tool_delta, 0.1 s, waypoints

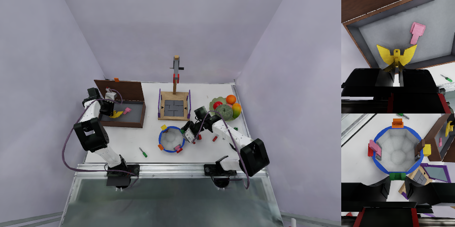R 103 849 351, -73 67 -11, -55 -50 67, 44. L -403 870 496, 14 89 42, 95 -1 -31, 8. Camera 973, 1 87 50, 100 -2 0

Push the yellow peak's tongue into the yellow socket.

R502500501499501500456 L520539482497504538492
